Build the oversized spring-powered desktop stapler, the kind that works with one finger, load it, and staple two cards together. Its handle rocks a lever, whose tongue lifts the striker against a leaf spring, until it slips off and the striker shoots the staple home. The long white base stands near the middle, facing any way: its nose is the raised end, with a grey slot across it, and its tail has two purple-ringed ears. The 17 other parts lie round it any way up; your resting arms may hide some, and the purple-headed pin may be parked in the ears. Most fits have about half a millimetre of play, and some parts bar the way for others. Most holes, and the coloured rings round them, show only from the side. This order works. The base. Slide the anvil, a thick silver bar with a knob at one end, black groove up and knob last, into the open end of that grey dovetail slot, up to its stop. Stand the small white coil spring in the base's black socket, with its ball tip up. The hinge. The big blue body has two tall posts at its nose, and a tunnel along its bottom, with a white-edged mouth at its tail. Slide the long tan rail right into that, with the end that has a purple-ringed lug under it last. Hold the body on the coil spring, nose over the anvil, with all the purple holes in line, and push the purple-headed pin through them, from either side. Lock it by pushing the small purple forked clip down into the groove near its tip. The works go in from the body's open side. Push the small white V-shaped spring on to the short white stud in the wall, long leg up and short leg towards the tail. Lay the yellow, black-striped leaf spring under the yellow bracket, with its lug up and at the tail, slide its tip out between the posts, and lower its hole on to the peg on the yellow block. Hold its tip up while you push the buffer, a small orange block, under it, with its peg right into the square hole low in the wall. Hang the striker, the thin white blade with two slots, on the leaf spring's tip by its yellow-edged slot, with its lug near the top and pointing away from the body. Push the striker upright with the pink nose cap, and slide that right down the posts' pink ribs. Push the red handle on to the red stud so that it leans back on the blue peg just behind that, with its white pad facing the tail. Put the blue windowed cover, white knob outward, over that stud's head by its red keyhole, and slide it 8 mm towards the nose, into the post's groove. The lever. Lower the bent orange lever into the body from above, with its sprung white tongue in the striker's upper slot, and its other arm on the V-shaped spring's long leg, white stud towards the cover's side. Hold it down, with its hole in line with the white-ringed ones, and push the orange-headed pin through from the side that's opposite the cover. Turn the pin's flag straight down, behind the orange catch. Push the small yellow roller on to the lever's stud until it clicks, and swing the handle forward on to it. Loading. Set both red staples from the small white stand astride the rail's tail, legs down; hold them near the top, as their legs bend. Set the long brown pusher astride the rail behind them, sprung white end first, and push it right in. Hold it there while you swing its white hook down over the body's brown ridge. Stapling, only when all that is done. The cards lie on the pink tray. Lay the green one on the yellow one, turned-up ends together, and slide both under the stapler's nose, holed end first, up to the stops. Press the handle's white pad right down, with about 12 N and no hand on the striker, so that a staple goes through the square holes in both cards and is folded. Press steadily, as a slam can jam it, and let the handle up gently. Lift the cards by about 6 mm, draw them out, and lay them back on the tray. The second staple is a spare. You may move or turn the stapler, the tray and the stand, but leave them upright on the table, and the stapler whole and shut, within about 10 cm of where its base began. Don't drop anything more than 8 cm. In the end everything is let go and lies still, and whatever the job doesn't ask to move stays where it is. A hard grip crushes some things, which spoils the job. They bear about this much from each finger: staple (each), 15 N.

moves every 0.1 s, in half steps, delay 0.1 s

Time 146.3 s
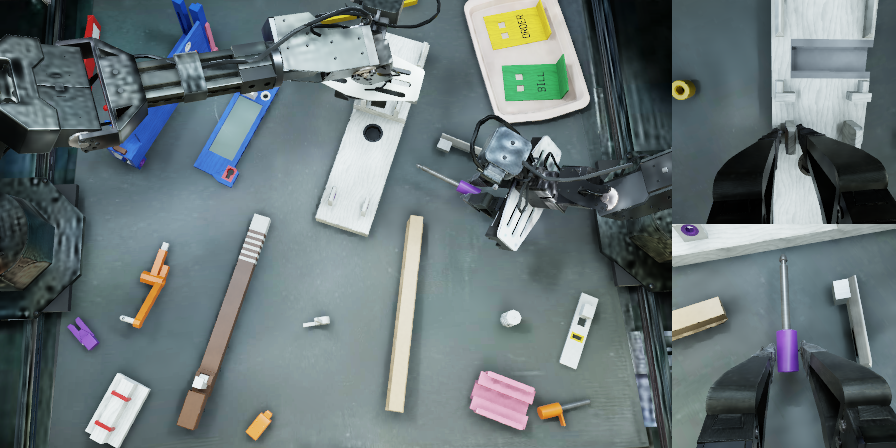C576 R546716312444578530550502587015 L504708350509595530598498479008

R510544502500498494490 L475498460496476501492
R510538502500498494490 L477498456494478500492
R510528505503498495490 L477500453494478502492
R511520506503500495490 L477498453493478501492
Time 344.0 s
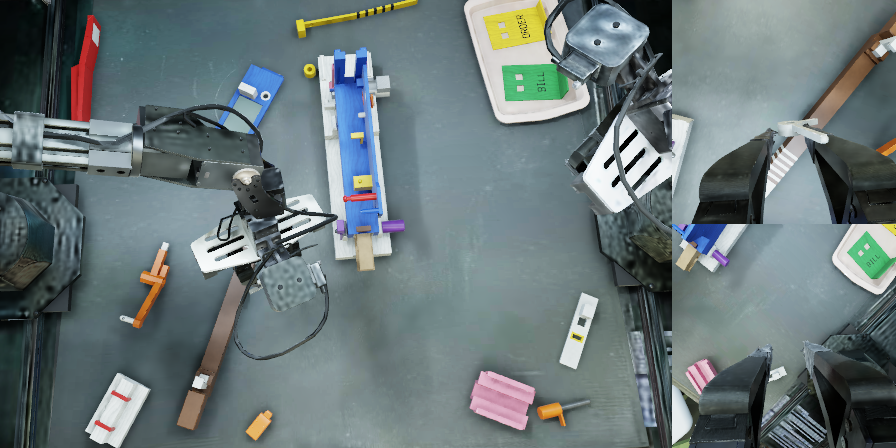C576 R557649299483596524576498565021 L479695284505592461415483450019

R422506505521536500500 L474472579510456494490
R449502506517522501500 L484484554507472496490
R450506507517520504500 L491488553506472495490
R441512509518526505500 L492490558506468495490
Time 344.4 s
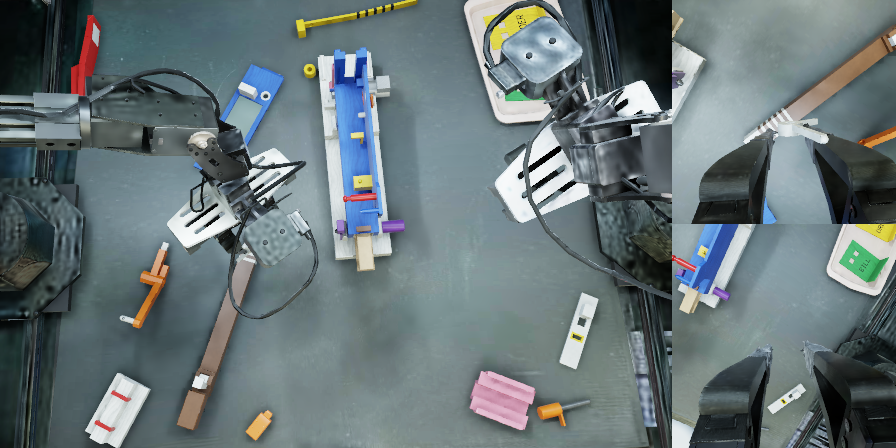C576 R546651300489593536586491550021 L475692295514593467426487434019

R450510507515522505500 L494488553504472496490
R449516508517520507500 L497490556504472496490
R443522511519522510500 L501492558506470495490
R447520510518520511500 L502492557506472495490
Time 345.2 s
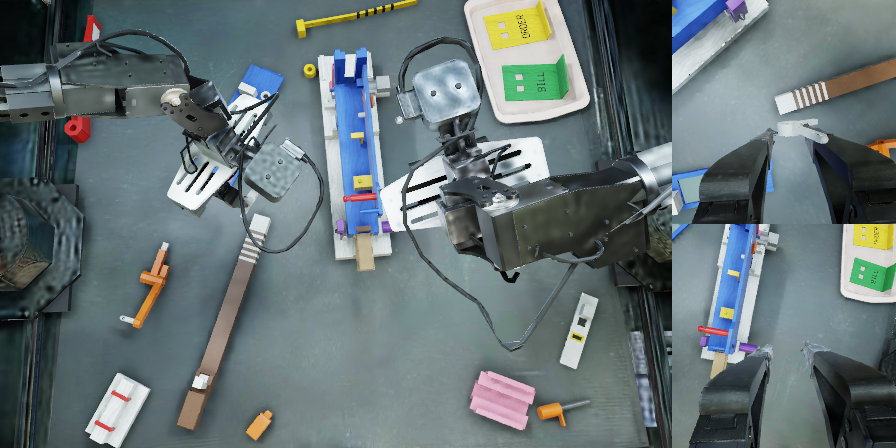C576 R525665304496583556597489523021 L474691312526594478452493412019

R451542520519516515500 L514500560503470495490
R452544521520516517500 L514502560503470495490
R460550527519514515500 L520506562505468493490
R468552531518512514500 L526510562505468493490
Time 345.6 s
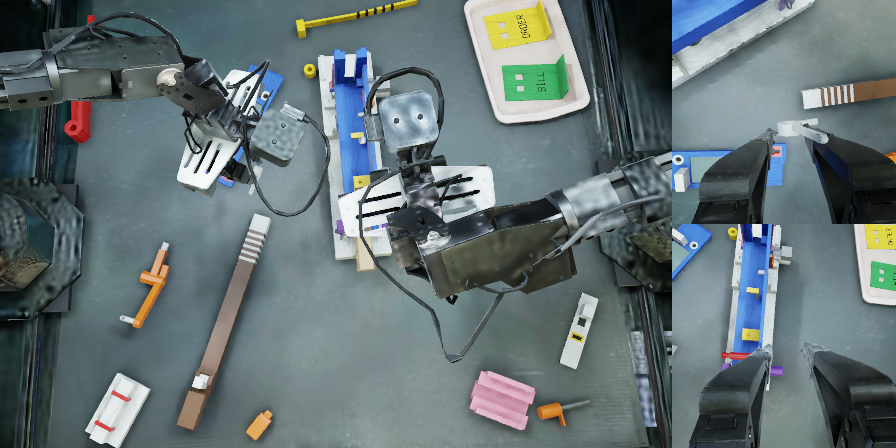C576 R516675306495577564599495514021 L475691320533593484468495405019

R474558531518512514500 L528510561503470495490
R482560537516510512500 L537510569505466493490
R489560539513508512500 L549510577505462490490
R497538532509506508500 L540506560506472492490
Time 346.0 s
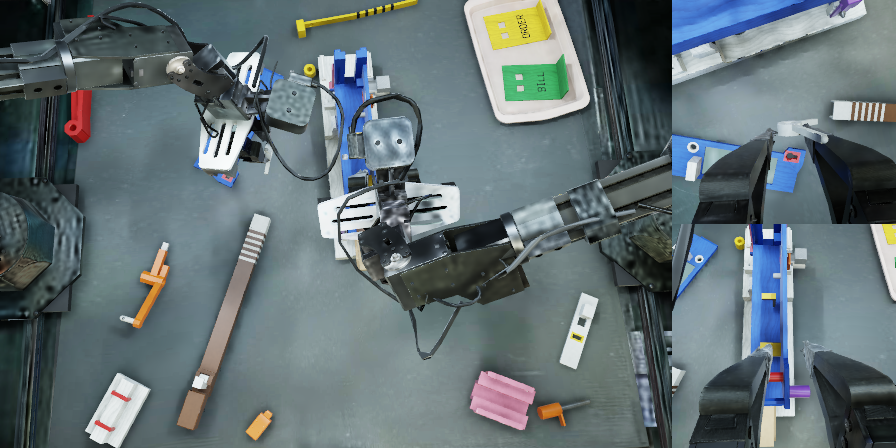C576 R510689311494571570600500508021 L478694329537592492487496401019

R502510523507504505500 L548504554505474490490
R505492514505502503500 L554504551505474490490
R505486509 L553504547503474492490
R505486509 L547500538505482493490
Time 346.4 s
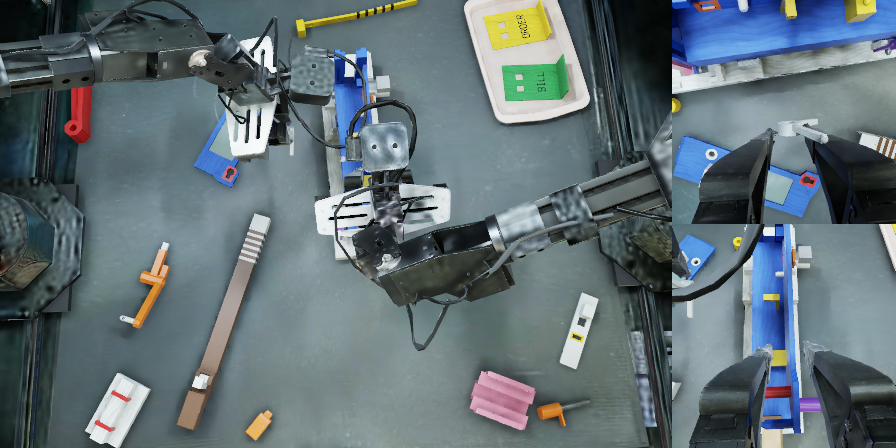C576 R510692312494570571600501507021 L484696335541591498503497400019

R505484509 L545496530505488493490
R505484509 L543496521503492495490
R504486507 L533494516503494495490
R501486504 L531494510
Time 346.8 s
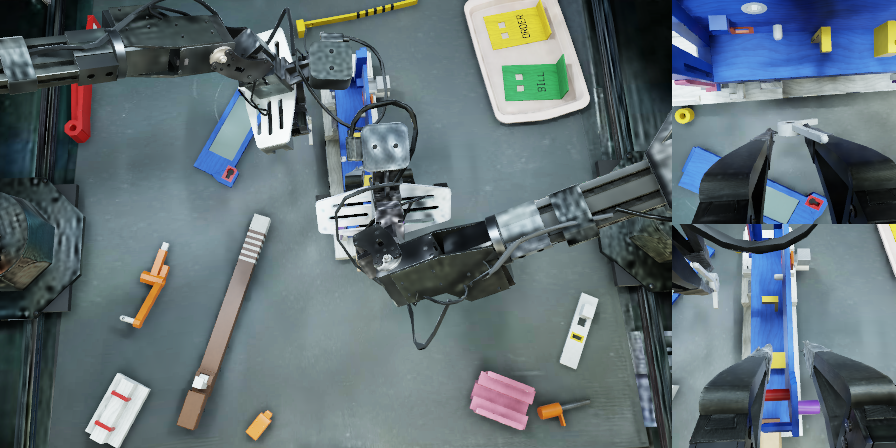C576 R510692313495569572600501507021 L489696338543590501509497400019

R503488503 L529492512
R501490501 L529494509
R501496501 L529492512
L528492510
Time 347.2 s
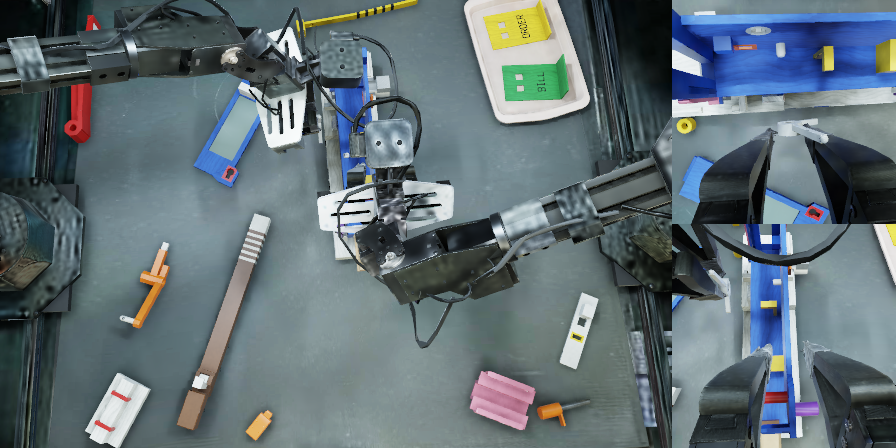C576 R511690313494569572600502506021 L492696339543590502510497400019

L525492510
L518492511
L514492509
L511492509
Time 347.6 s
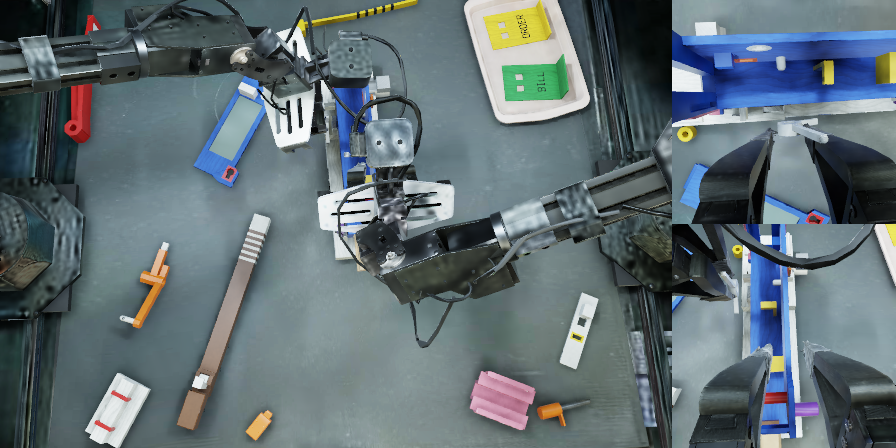C576 R511690314494569572600502506021 L494696339543590502509497400019

L511492509
L511492509
L511490509
L508494509
L505496506
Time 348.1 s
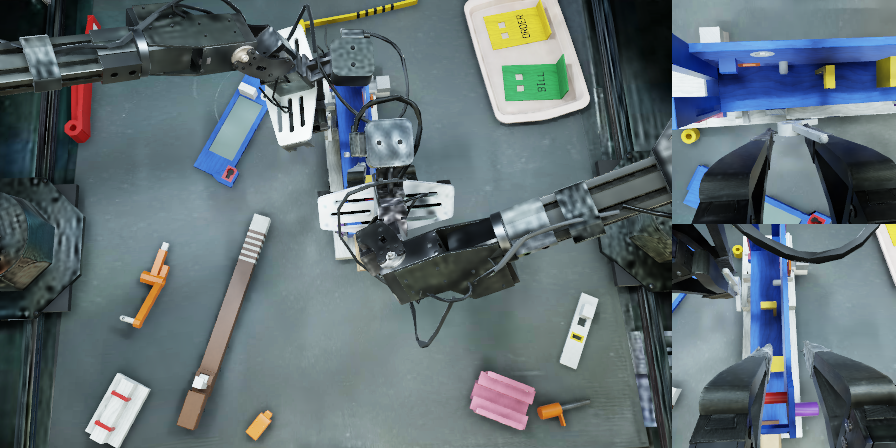C576 R511690314494569572600502506021 L495696339544590503509498400019

L503498503
hold
hold
hold
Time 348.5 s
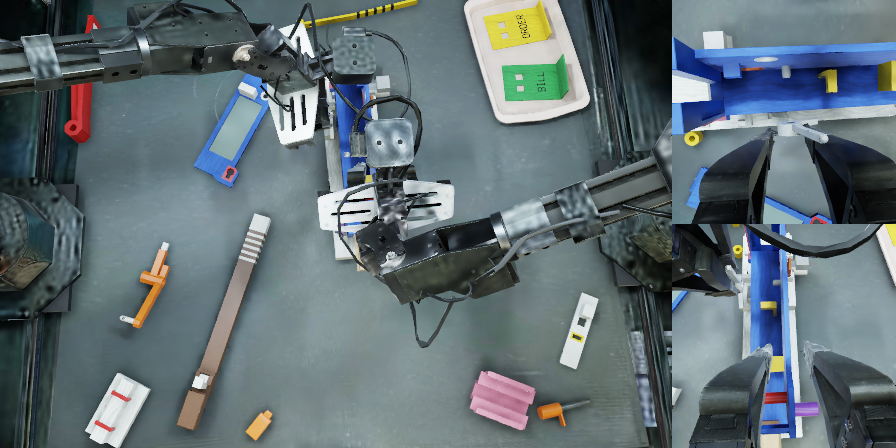C576 R511690314494569572600502506021 L495695340544590503509499400019

hold
R500506508
R501512516
R500514521
R499512517
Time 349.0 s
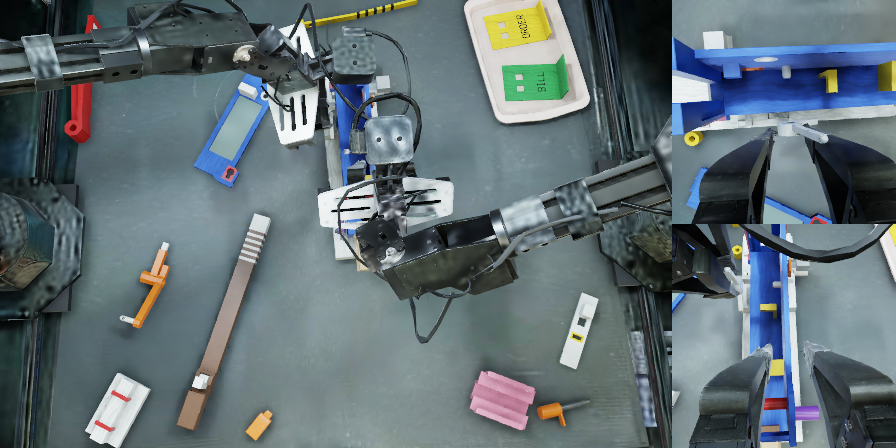C576 R511692316494569572600502506021 L495695340544590503509499400019

R499508511
R500510508
R501512510
R499514511
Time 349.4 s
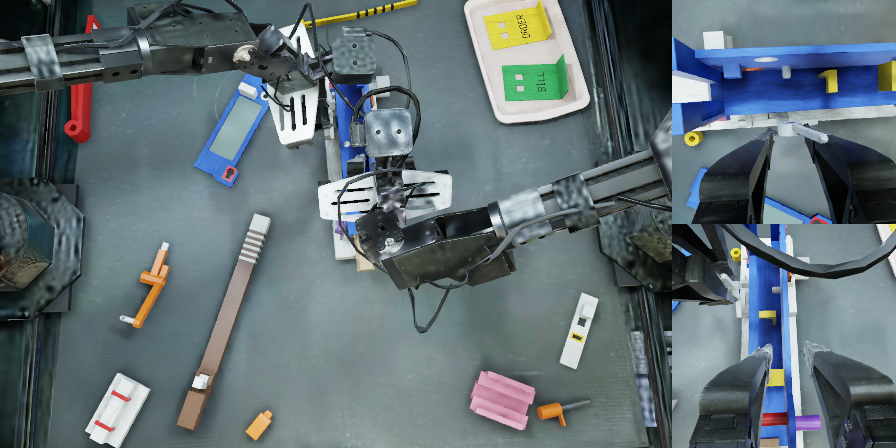C576 R511693318494569572600502506021 L495695340544590503509499400019

R499512511
R500510506
R501508501
R500508500
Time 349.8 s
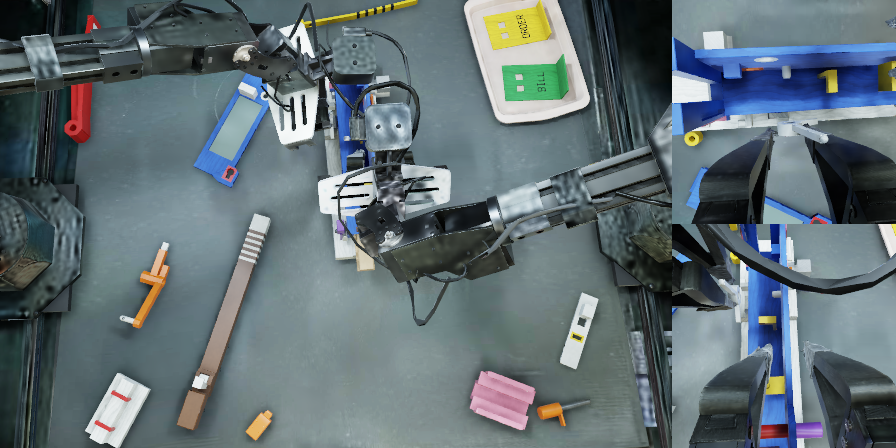C576 R510693319494569572600503506021 L495695340544590503509499400019

R500508500
R500506500
R501506499
R500506500
R499508499
R500506500
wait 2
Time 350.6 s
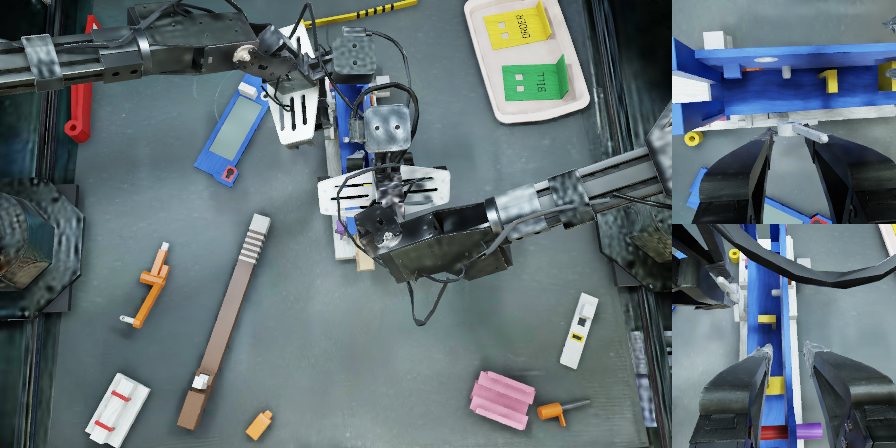C576 R510694319494569572600502506021 L495695340544590503509499400019

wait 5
R499500499500498503480
R500500500500500500480
R501500499500500500492
hold
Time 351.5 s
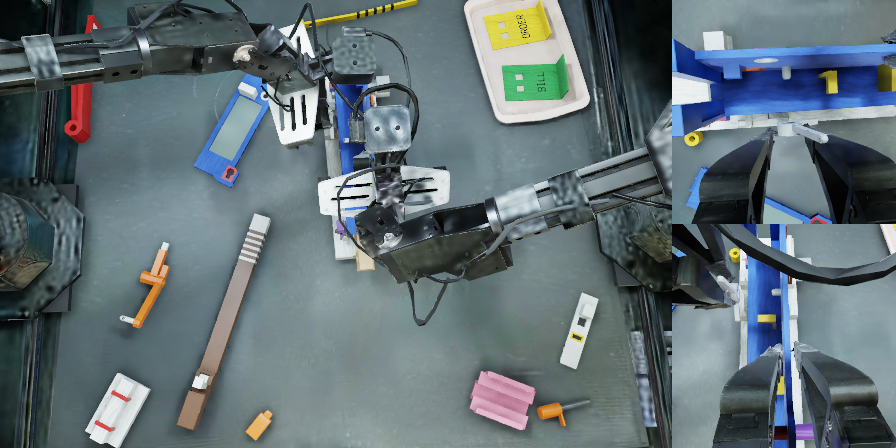C576 R510695319494569572600502506004 L495695340544590503509499400019

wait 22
L510498502
L521496503500498500490
L518496502
L521496503
L523496501
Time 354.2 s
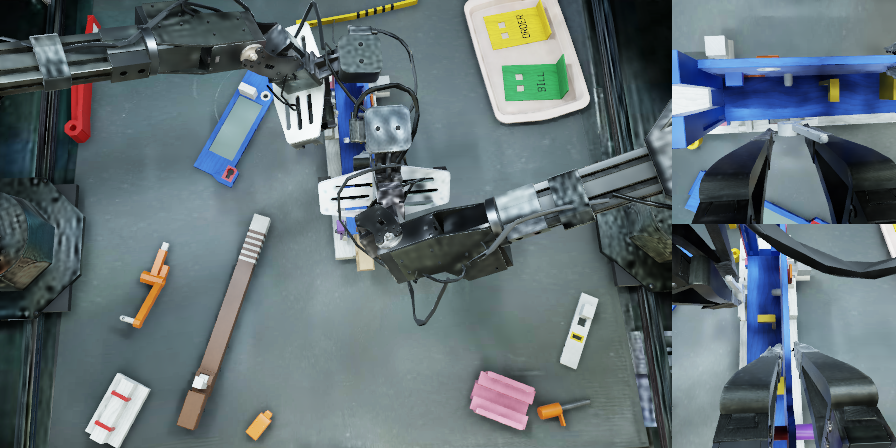C576 R510695319494569572600503506004 L497695340544590503511498401019

L524496503
L523498501
L523496501
L523494501
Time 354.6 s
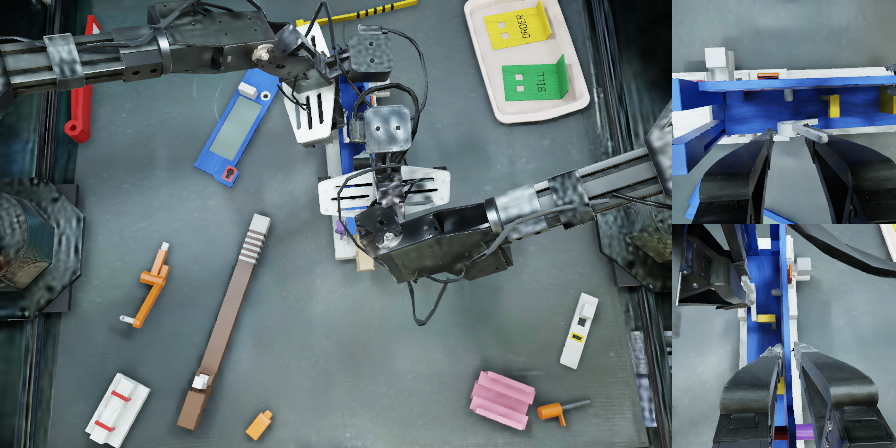C576 R510695319494569572600503506004 L500696340544590503511498401019

L520496501
L513496502
L508496503
L507494502
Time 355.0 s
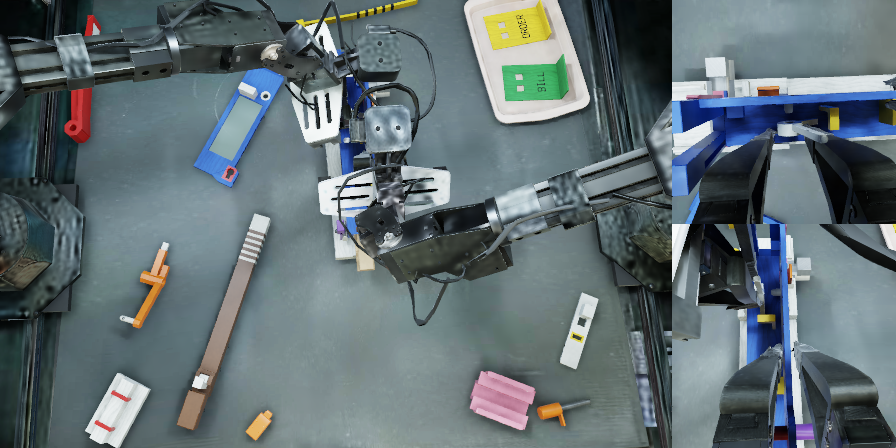C576 R510695319494569572600503506004 L502696340544590503511498401019

L506494500
L506496500
L506494500
L504496499
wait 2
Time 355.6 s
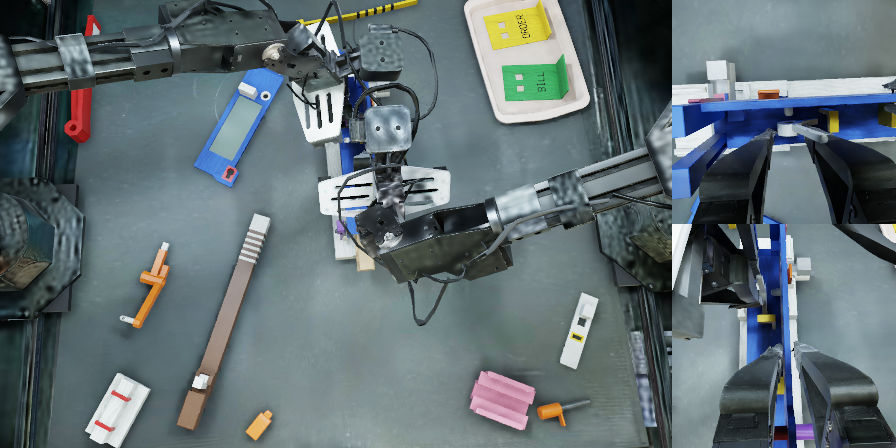C576 R511695319494569572600503506005 L503695340544590503511498401019

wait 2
L504498502
L506502500
L508500500
L510500499
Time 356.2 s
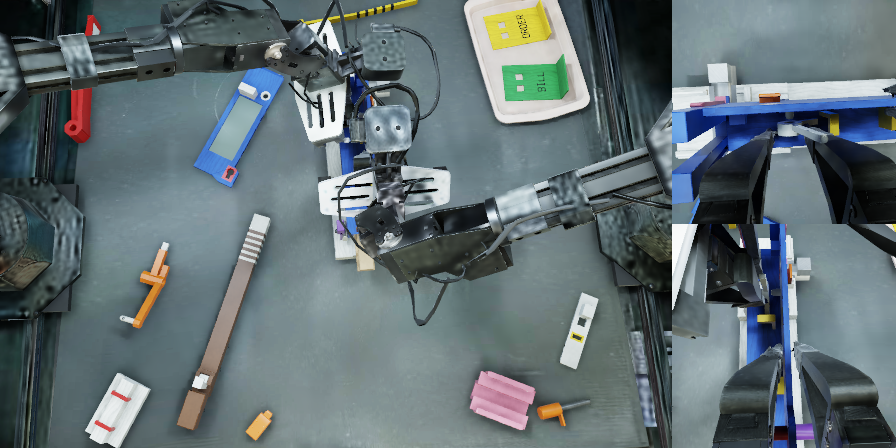C576 R511695319494569572600503506005 L504695341544590503511499401019

L508498500
L508500500
L504500502
hold
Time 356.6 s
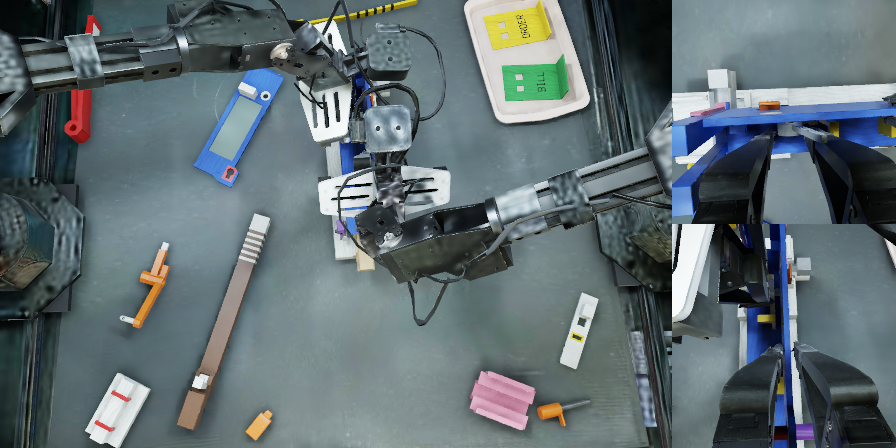C576 R511695319494569572600503506005 L505695341544590503511499401019

hold
hold
L506500500
L511500501499502499490
L515498502
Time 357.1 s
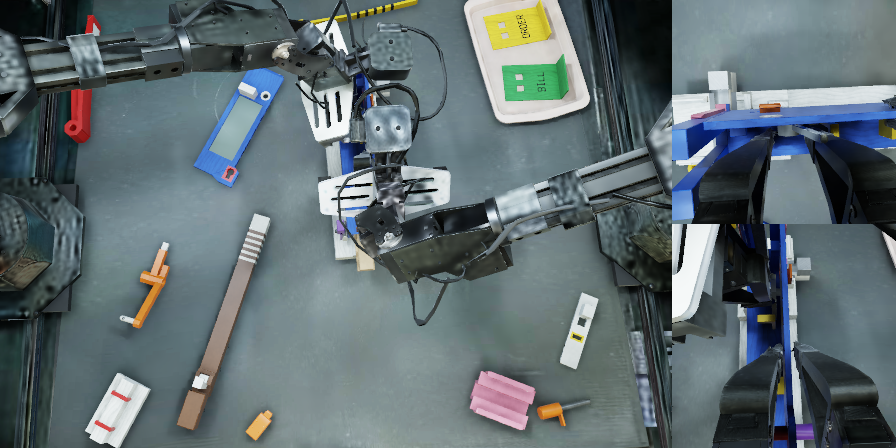C576 R511695319494569572600503506005 L506695341544590503510498401019

L510498499
L504498502
hold
hold
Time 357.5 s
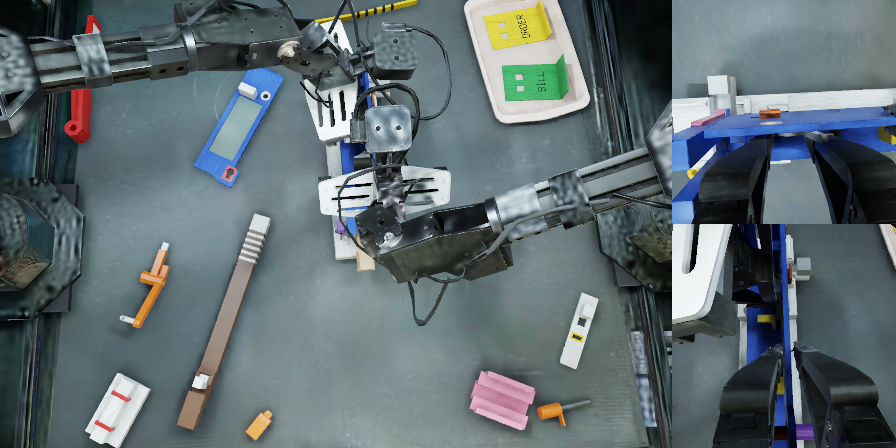C576 R511695319494569572600502506005 L507695341544590503510498401019

hold
hold
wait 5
L503500500500500500515
L503500500500500500515
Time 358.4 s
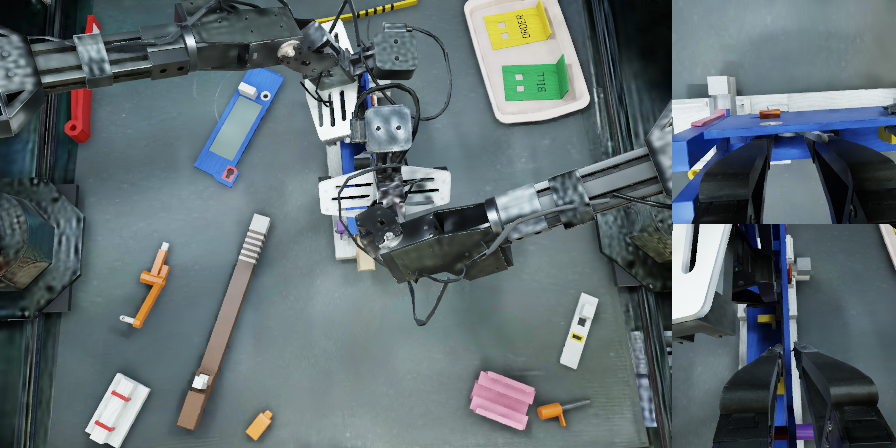C576 R511695319494569572600502506005 L507695341544590502510498400020

L501498499500500500513
hold
L489482502
L481460503
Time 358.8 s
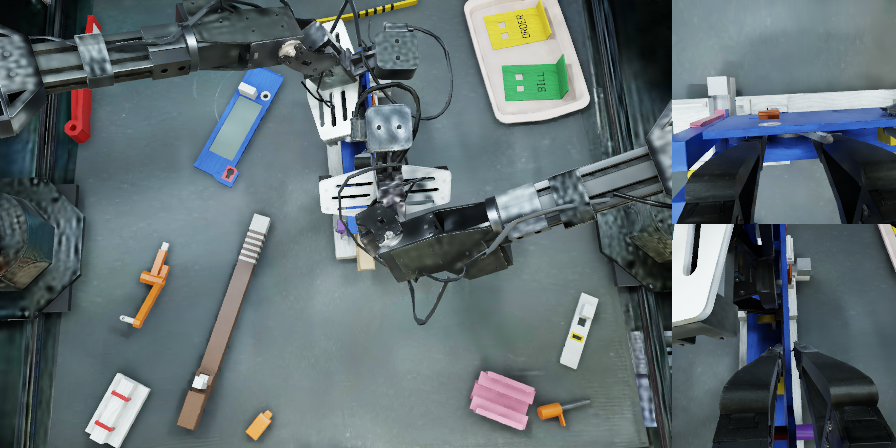C576 R511695319494569572600502505005 L507695341544590502510498400029

L469440498
L459426496
L437412492506504500500
L413408489505508503500
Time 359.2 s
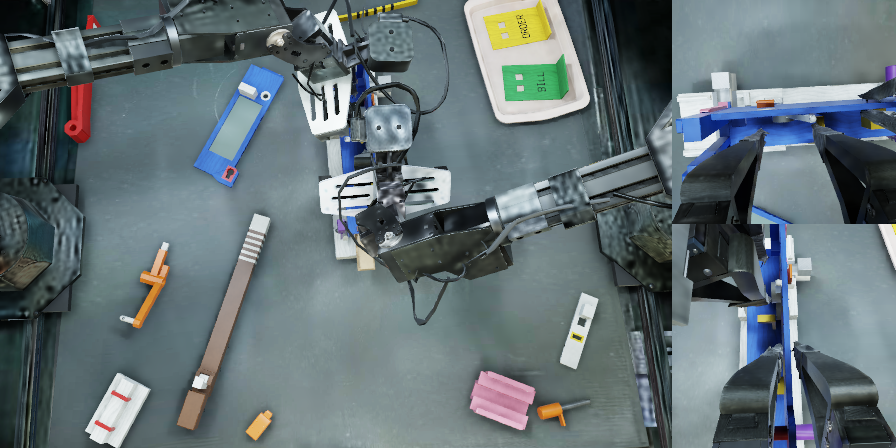C576 R511695319494569572600503506005 L503685339545589502508498400033

L397406490508514506500
L393408491511516509500
L390410494511520512500
L388412495512524513500
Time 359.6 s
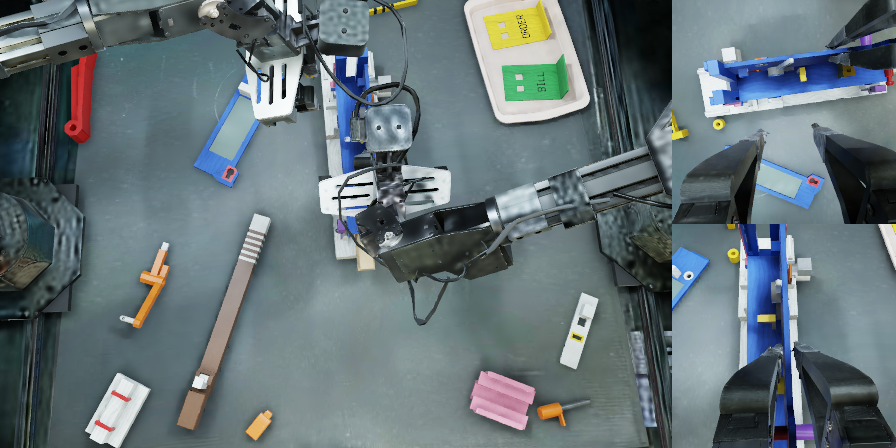C576 R511695319494569572600503506005 L489667337543590503497504400033

L392418505513528515500
L399422515515530516500
L415434528516532518500
L429444534516534518500
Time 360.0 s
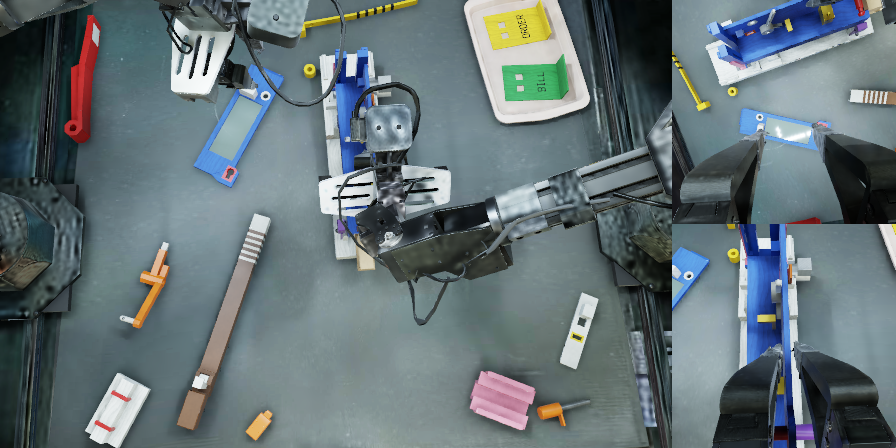C576 R511695319494569572600503506005 L475653339537593503476512404033

L447464542513536518500
L458478549512536516500
L471498555510536518500
L481514560509534522500
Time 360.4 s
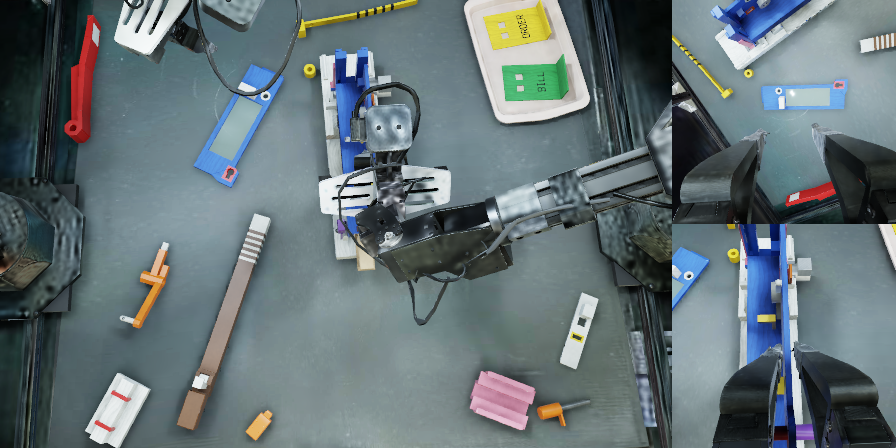C576 R511695319494569572600503506005 L470647346530595503452518414033

L493530568507534520500
L502542571506536522500
L507552571505534520500
L512556567503532519500
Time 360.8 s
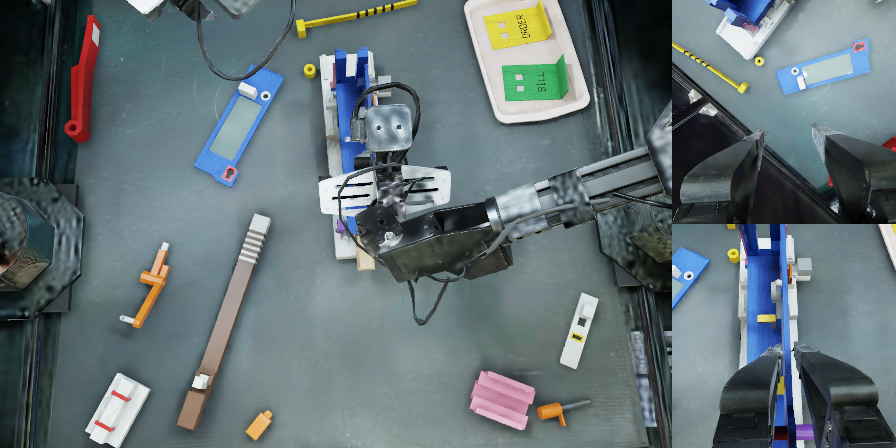C576 R511695319494569572600503506005 L472651357522598503431517429033

L508550554502524514500
L510552550501520513500
L514556552501520513500
L518564556501522516500
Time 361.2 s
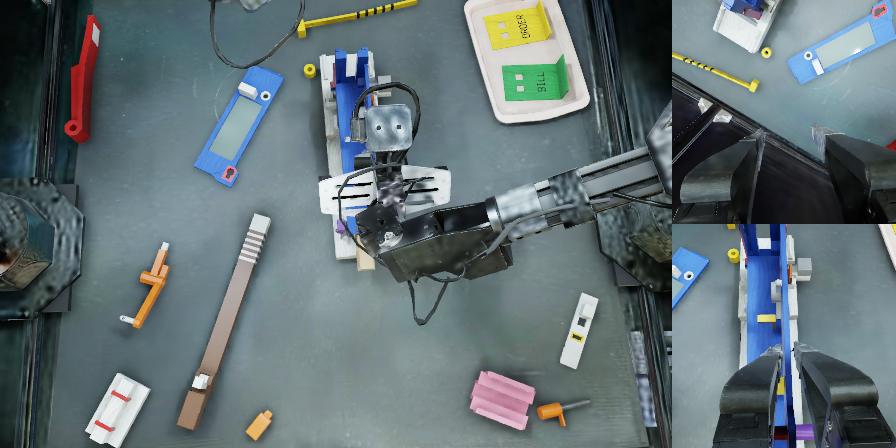C576 R511695319494569572600503506005 L477660365516599502420514442033

L517568555499522514500
L517568552501520513500
L514568552499520511500
L507546534500512508500
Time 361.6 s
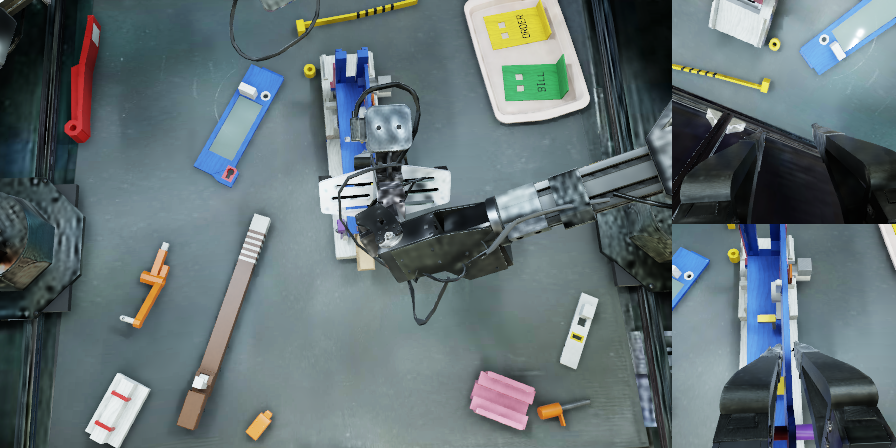C576 R511695319494569572600503506005 L483671373511599501411510455033

L504550531500510508500
L508558533500512508500
L512572538497516511500
L503548530497510508500
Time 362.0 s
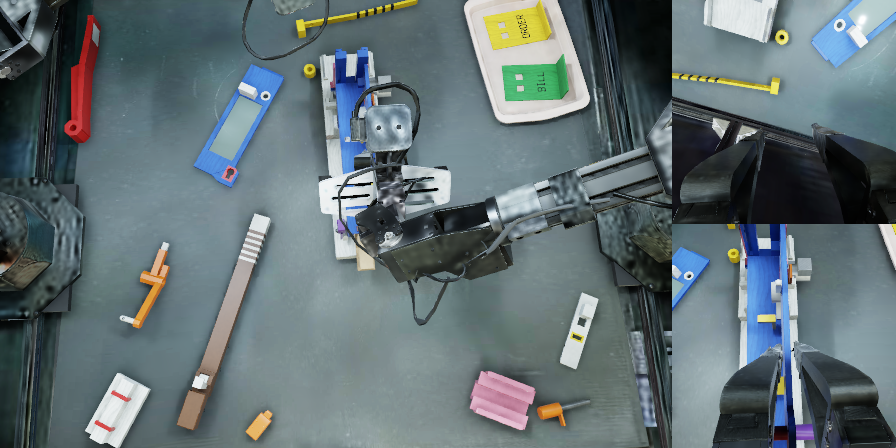C576 R511695319494569572600503506005 L487681378508600500407507463033

L499552525498510507500
L500556521500510508500
L500562524500510508500
L499554520497510508500
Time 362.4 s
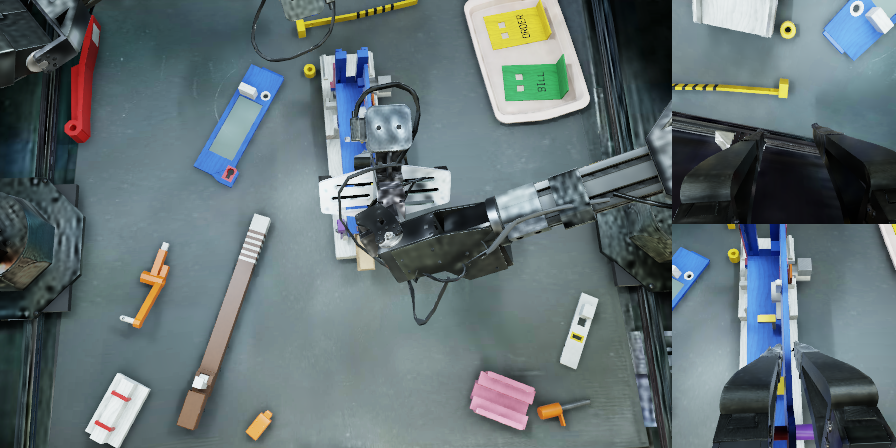C576 R511695319494569572600503506005 L489691382505600500405505470033

L496542514498508507500
L491536511500504506500
L490530506498502504500
L487526504497502505500
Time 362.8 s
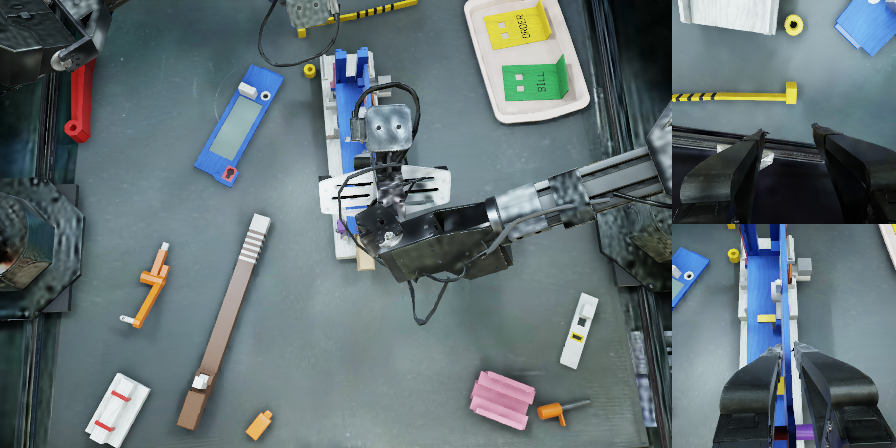C576 R511695319494569572600503506005 L492697384504600501404504474033

L484526501495502507500
L482524500497502505500
L484520501497502505500
L483522502497502505500
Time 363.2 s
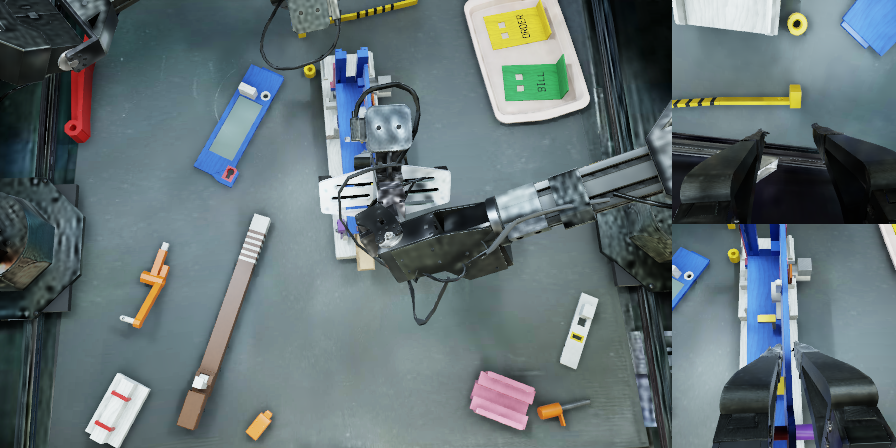C576 R511695319494569572600503506005 L492700384504600500403504476033

L480522499495502507500
L480516499497500505500
L480510499497498505500
L479510497495498507500
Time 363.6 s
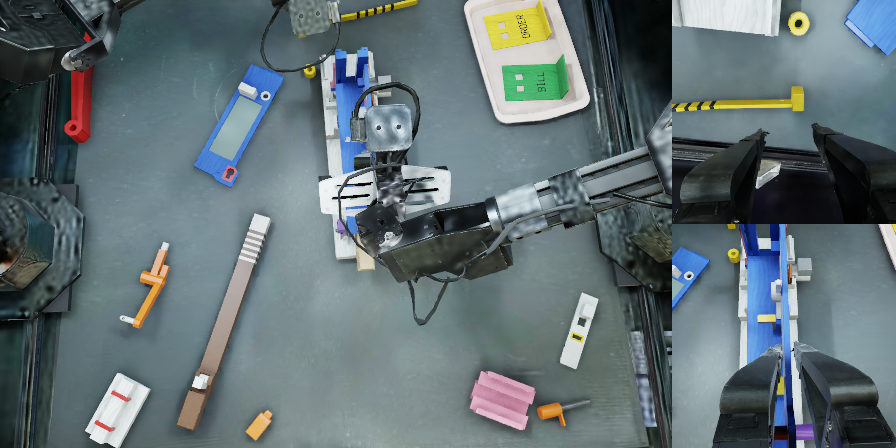C576 R511695319494569572600503506005 L492702384504600500403504477033

L479508497495498507500
L479508497497498505500
L483506499
L489500499
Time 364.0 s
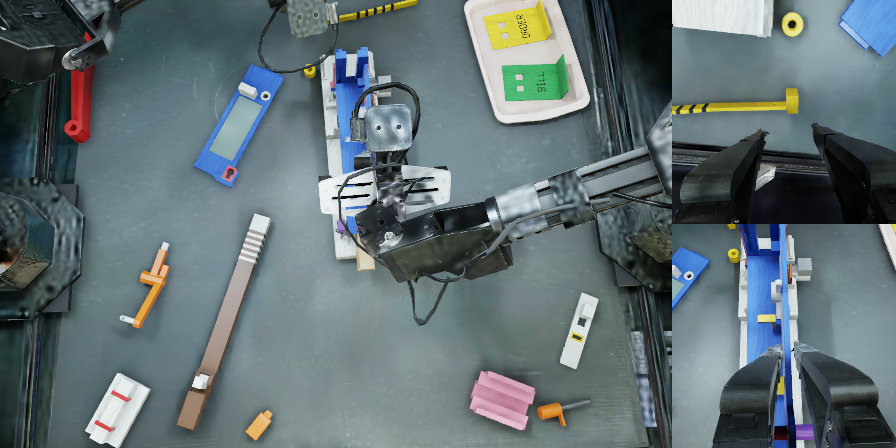C576 R511695319494569572600503506005 L490704384502600499403501476033

L494494500
L499492499
L501494499
L501492499
L501492499
L501492501
L501492501
L501494501
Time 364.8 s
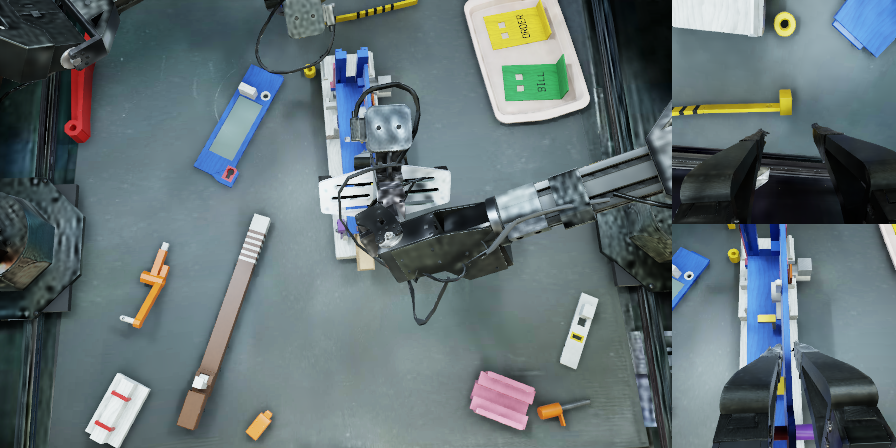C576 R511695319494569572600503506005 L490704384501600499403501476033

L503496500
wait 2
L503516500
L503532500
L501530499
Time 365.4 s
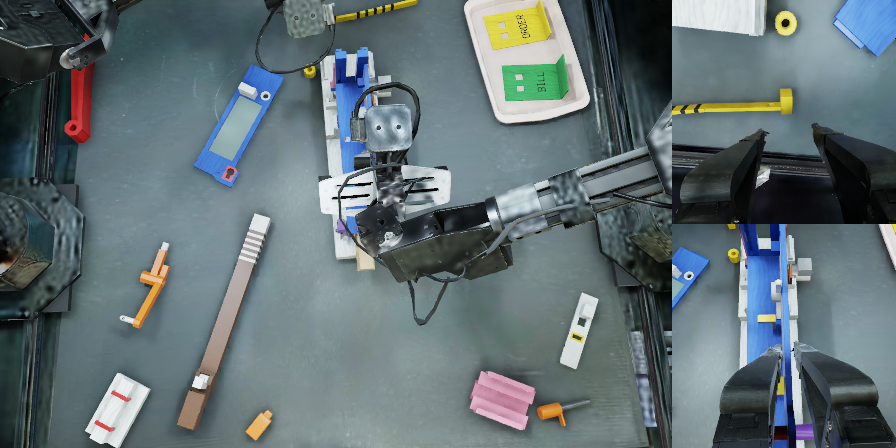C576 R511695319494569572600503506004 L490705384502600499403502476033

L501536499
L500538497
L499542499
L497542497
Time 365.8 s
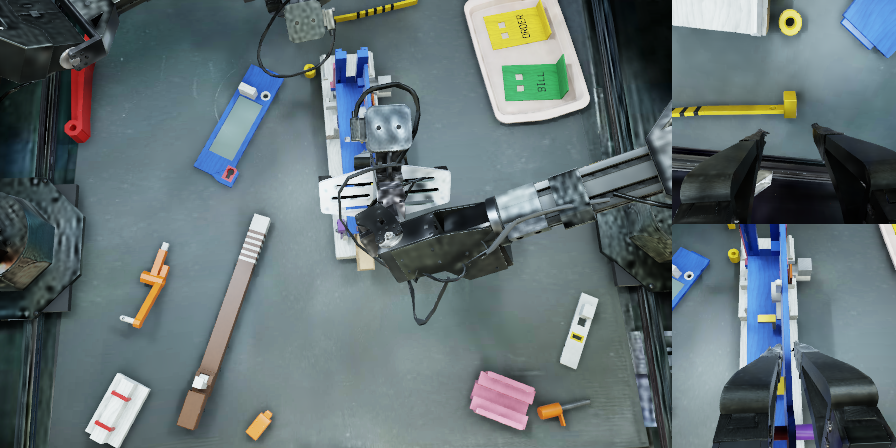C576 R511695319494569572600503506004 L490707385503600500403503476033

L496542496496500504500
L496546496494500505500
L496548496495500507500
L496548496496500504500
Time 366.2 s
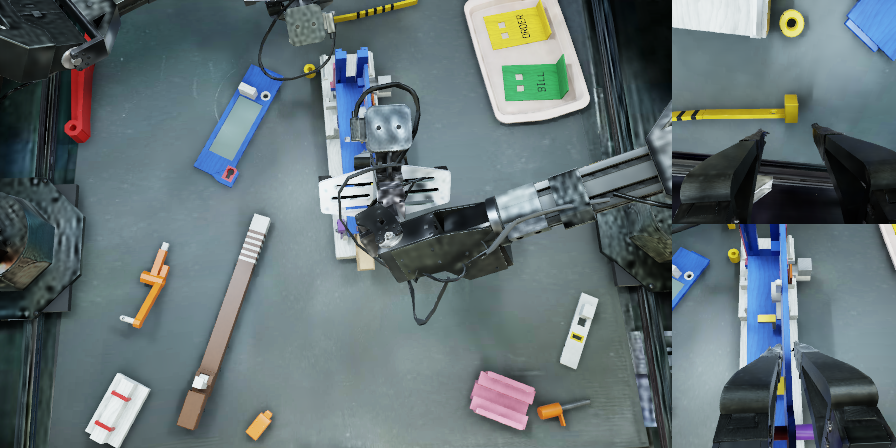C576 R511695319494569572600503506004 L490709385503600500403503476033

L497542497
L497536497
L496532496496500504500
L495532494495500507500
